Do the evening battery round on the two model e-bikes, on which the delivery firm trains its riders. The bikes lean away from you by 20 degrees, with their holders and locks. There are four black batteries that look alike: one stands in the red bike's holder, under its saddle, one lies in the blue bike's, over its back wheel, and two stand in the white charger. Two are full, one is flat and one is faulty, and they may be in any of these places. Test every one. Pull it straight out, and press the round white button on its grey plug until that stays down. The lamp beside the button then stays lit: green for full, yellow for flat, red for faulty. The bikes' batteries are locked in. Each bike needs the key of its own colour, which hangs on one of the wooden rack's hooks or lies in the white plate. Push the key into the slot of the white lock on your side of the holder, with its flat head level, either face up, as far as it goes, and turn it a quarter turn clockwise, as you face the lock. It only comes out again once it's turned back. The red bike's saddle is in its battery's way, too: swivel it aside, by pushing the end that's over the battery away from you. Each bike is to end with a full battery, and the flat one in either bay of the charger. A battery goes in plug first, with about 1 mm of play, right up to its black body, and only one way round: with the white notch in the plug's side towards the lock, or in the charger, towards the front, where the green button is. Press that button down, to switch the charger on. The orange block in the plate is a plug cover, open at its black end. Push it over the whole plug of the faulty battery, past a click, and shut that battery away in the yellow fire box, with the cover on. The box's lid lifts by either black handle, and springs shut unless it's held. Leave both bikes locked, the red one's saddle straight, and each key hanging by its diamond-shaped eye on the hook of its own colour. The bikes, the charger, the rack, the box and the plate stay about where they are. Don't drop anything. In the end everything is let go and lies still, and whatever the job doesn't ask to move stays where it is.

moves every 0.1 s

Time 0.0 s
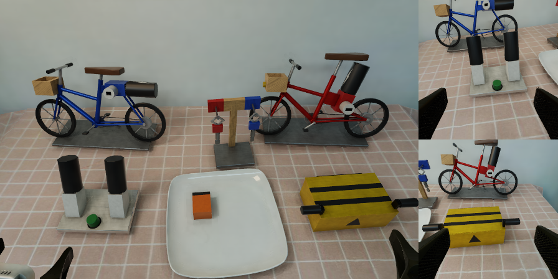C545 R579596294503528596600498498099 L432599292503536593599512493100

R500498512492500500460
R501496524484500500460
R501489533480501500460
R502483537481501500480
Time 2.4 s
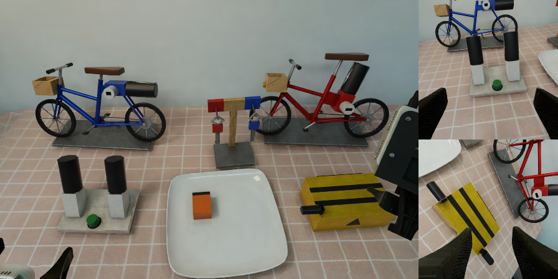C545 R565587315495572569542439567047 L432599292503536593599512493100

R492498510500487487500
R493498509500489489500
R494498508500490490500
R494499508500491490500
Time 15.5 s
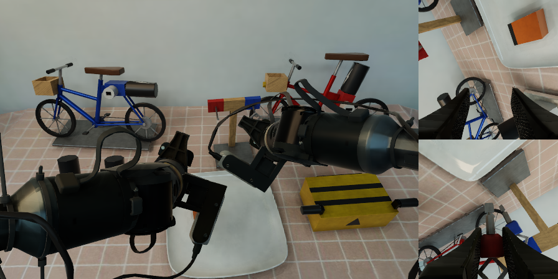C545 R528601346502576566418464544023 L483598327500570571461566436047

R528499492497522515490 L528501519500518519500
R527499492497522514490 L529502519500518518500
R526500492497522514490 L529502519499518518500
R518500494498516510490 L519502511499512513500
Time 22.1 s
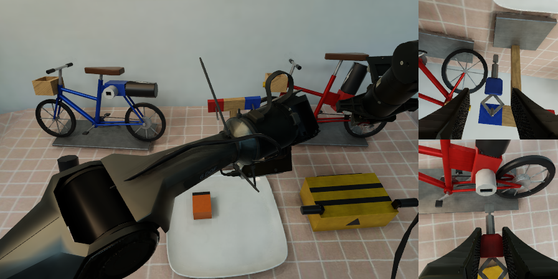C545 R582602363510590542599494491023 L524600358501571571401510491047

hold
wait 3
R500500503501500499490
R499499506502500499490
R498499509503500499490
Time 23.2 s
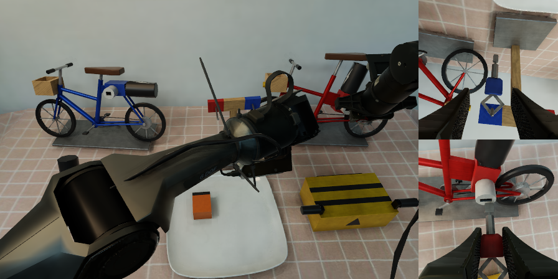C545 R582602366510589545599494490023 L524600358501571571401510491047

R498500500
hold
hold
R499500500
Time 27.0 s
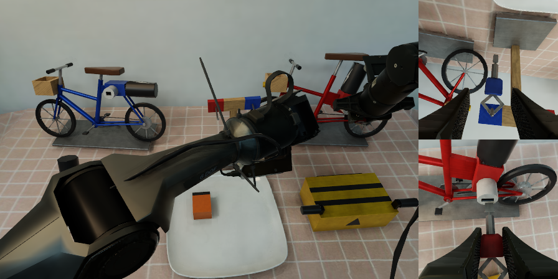C545 R582603366511589545599493491023 L524600358501571571401510491047

R499499508
R499498510
R499499512
R500500500500500500490
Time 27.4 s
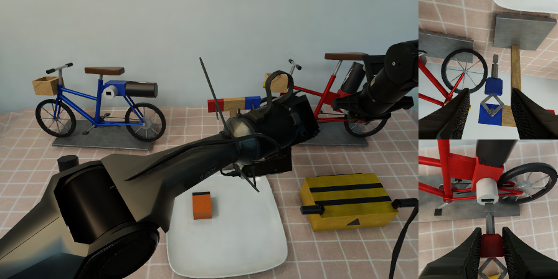C545 R582603367511590543599493490023 L524600358501571571401510491047

R500500500
hold
R500498502
R500497502
R500497502
R499494499
R499491496502499500490
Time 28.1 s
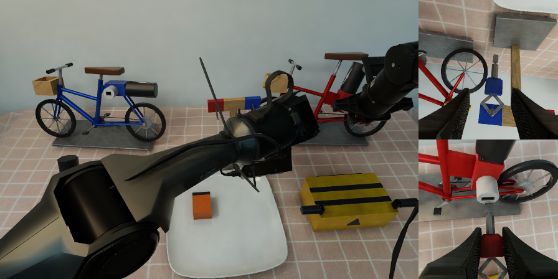C545 R582604366511590543599493491023 L524600358501571571401510491047

R499489497503498500490
R499487500504497500490
R500490504503498500490
R500493507
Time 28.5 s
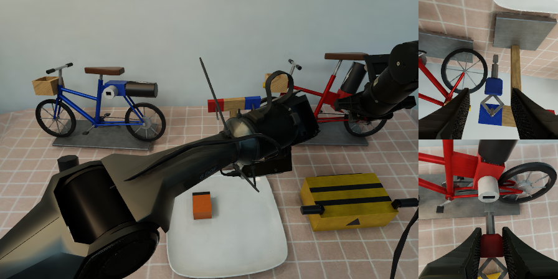C545 R582602366510589544599493493023 L524600358501571571401510491047

R500495506
R500495505
R500497503
R500498502
R500498502
R500498502
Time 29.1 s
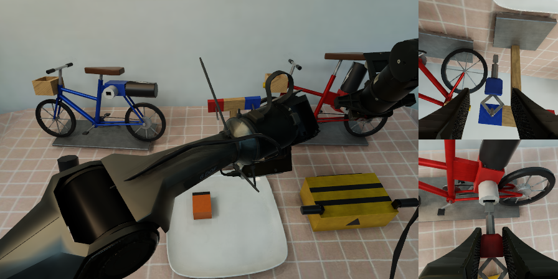C545 R582601367509588546600493493023 L524600358501571571401510491047

R500498502
hold
hold
hold
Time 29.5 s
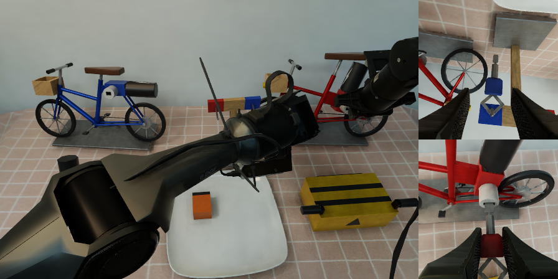C545 R582601367509588546600493493023 L524600358501571571401510491047

hold
R501502499
R501504498
R501504498
R500503498
R500502499
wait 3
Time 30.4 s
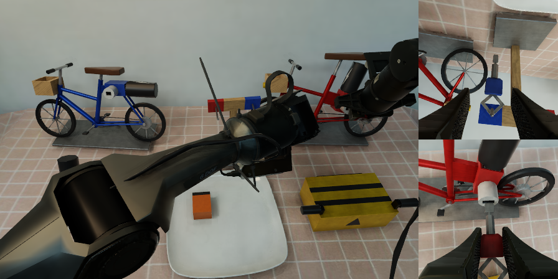C545 R582601367509589545599493493023 L524600358501571571401510491047

hold
hold
hold
hold
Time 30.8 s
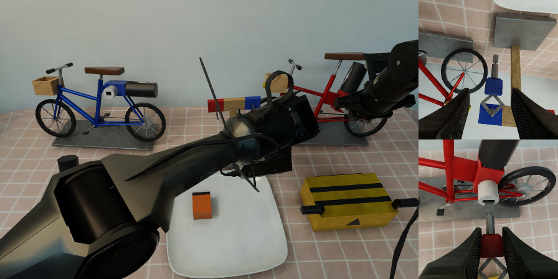C545 R582602367509588546600493493023 L524600358501571571401510491047

hold
R500499501
R500499502501500500490
R500499502
R500499503
R501500503
R501501503
R500500503
R500500503
R500500503
R500500503
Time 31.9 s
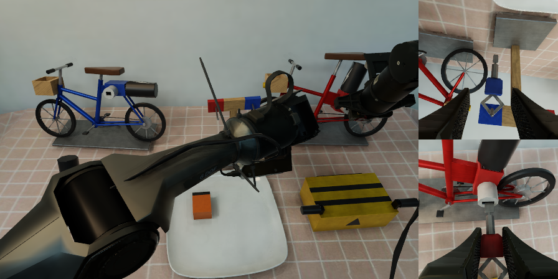C545 R582602367509588546600493493023 L524600358501571571401510491047

R500500503
R500499502
hold
hold
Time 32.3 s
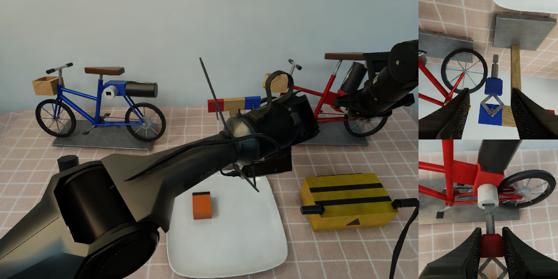C545 R582602368509588546600493493023 L524600358501571571401510491047

hold
R500500501
R500501502
R500501504
R500502505
R500502506
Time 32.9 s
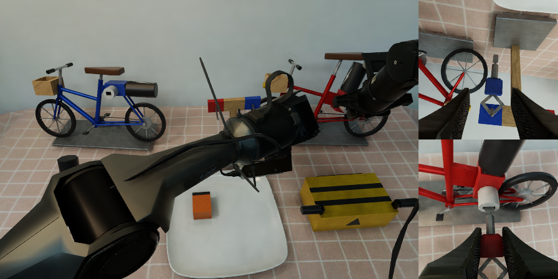C545 R582603369509588546600493493023 L524600358501571571401510491047

R500501506
R500501506
R500501505
R500501504
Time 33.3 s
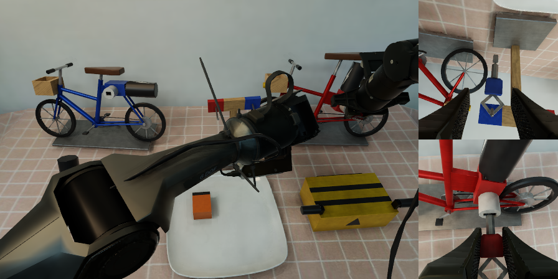C545 R582603371509588547600493493023 L524600358501571571401510491047

R500501503
hold
hold
hold
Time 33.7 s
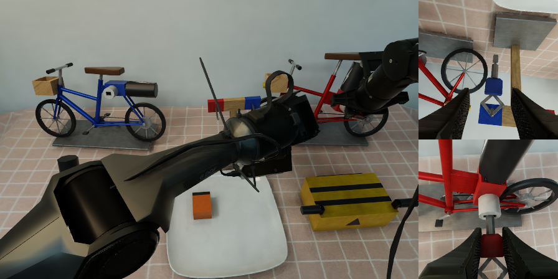C545 R582603372509588546600493493023 L524600358501571571401510491047

hold
R500499501501502508490
R500500501501505515490
R500500501501507521490
R499500501501508523490
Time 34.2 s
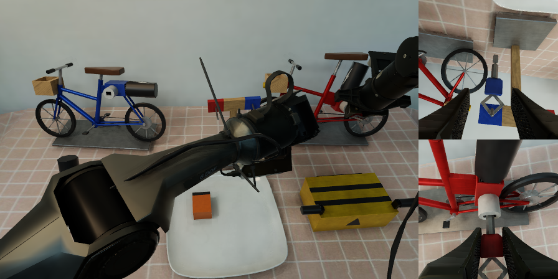C545 R582604372498589546599509488023 L524600358501571571401510491047

R499499500501508523490
R499499499501508523490
R499499499501508523490
R499499499501508523490
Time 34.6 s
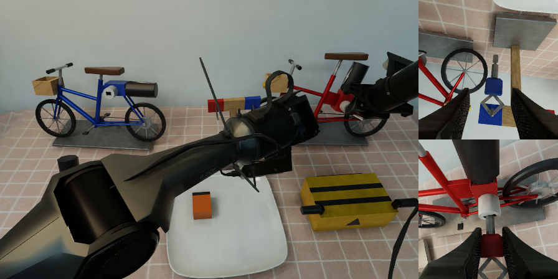C545 R582603372480585548592533479023 L524600358501571571401510491047

R499499499501509523490
R499499499501509523490
R499499499501509523490
R499499499501508524490
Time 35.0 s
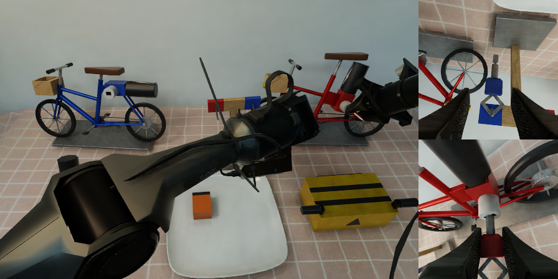C545 R582603372465578552578555470023 L524600358501571571401510491047

R499499500501508524490
R499499500501508524490
R498499499501509524490
R498499499501509524490
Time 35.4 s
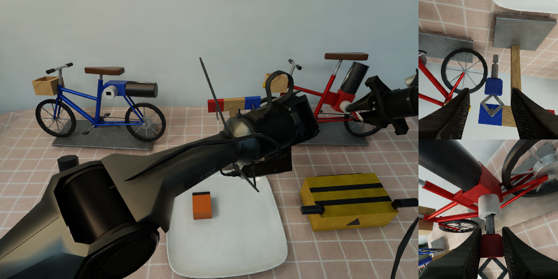C545 R582603372452567557559573465023 L524600358501571571401510491047

R498499500501509524490
R498499500501508524490
R498499500501508524490
R498499499501509524490
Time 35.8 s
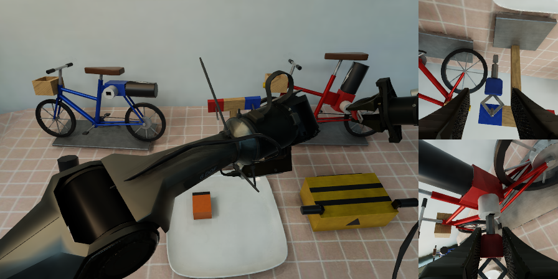C545 R582603372443553563536585461023 L524600358501571571401510491047

R498498499501509524490
R498498499501509525490
R498498499501509525490
R498498499501509525490
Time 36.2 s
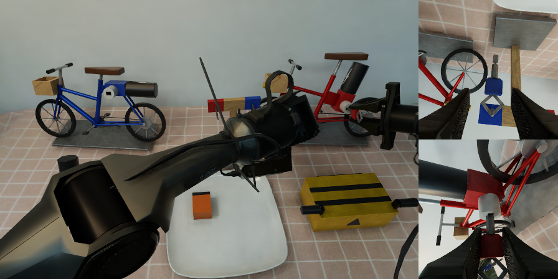C545 R581603372439537569509591459023 L524600358501571571401510491047

R498499499501506518490
R498499499501503510490
R498499499500501505490
R498499498
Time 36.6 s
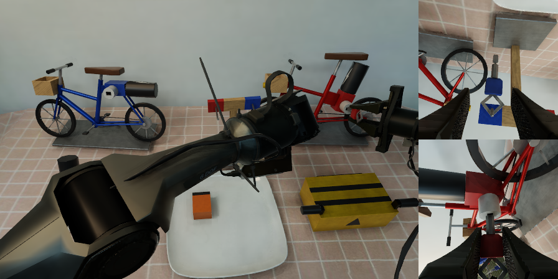C545 R581603372438531572499591459023 L524600358501571571401510491047

R498500498
R498500498
R498499499
R498499499
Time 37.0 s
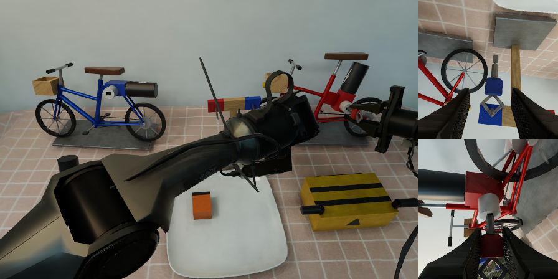C545 R581603372438530573497591459023 L524600358501571571401510491047

R499500499
hold
hold
hold
